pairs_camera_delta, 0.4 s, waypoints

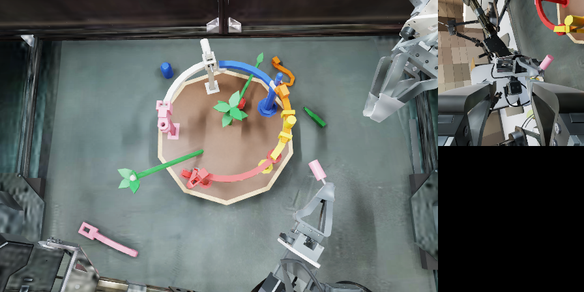R 195 -45 423, -58 76 28, 22 -18 96, 34. L 168 68 518, 55 -82 13, -10 -22 -97, 5. Camera 718, -1 -22 -98

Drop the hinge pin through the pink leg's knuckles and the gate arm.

R: position x=-22 y=+31 z=+12 rotation rx=-0.4 ry=-0.1 rz=-0.2 grip=+1 | L: position x=-10 y=+3 z=-42 rotation rx=+10.9 ry=-6.7 rz=+6.1 grip=-5
